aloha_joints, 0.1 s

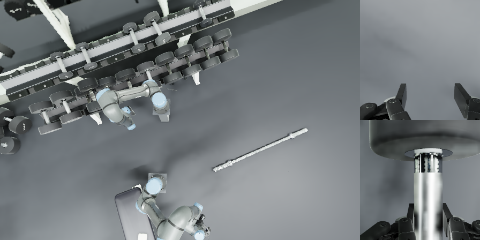R joints -57 -146 -126 -10 75 175, 429 -310 235, -3 -32 -95, -63 74 -23, 34. L joints 62 -125 -125 -19 100 7, -388 653 381, -10 -14 -98, 58 80 -17, 62. Camera -195 158 2266, 1 -21 -98, -100 -3 0
[1.081, -2.187, -2.174, -0.330, 1.745, 0.125, 0.71, -0.998, -2.552, -2.205, -0.170, 1.311, 3.058, 0.39]

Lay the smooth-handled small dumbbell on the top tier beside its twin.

[1.081, -2.187, -2.174, -0.330, 1.745, 0.125, 0.71, -0.923, -2.373, -2.274, -0.285, 1.316, 3.051, 0.00]
